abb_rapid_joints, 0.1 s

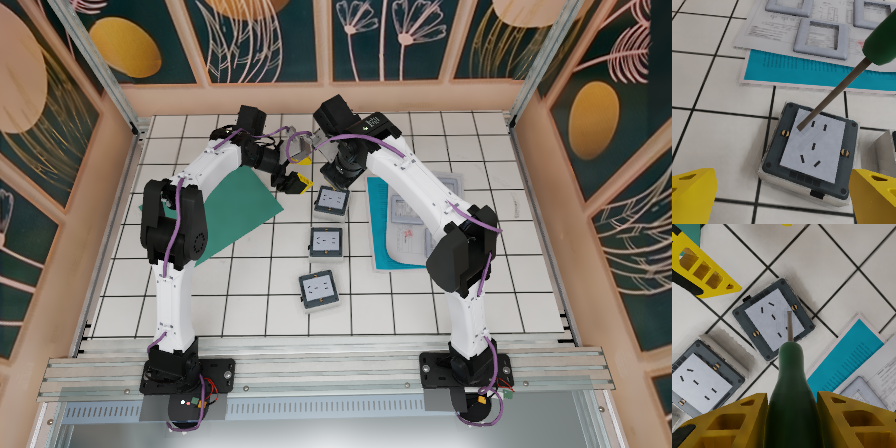R joints 38 117 121 -71 6 -12, 393 -40 202, 37 14 -92, 69 -70 17, 24. L joints -15 129 107 -41 52 56, 460 42 120, 4 -84 -55, -100 -8 4, 68. Camera -142 -20 933, 49 -1 -87, -2 -100 0
T_ROB_R: MoveAbsJ [38.4,117.4,121.0,-70.9,5.7,-11.5], vmax, fine, tool0;
T_ROB_R: g_MoveTo 24.4;
T_ROB_L: MoveAbsJ [-15.2,129.4,106.8,-41.3,52.5,55.7], vmax, fine, tool0;
T_ROB_L: g_MoveTo 67.8;

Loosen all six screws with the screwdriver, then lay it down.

T_ROB_R: MoveAbsJ [38.5,117.6,121.3,-72.3,6.2,-11.2], vmax, fine, tool0;
T_ROB_R: g_MoveTo 0.0;
T_ROB_L: MoveAbsJ [-15.1,136.2,113.6,-52.9,57.6,67.4], vmax, fine, tool0;
T_ROB_L: g_MoveTo 68.3;
